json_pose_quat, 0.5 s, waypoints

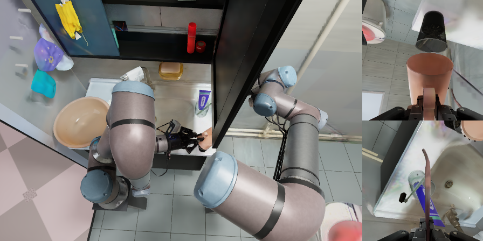R 457 -212 251, 32 54 -78, -50 79 34, 6. L 245 -105 181, 32 -91 -27, 93 35 -10, 17. Camera -97 -14 994, 46 0 -89, 5 -100 2
{"right": {"position": [0.457, -0.212, 0.251], "rotation": [0.228, -0.215, 0.919, 0.240], "gripper": 0.006}, "left": {"position": [0.245, -0.105, 0.181], "rotation": [0.474, 0.429, 0.671, -0.375], "gripper": 0.017}}

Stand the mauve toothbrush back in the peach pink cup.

{"right": {"position": [0.458, -0.212, 0.251], "rotation": [0.230, -0.215, 0.918, 0.242], "gripper": 0.000}, "left": {"position": [0.312, -0.110, 0.189], "rotation": [0.206, 0.177, 0.850, -0.451], "gripper": 0.000}}
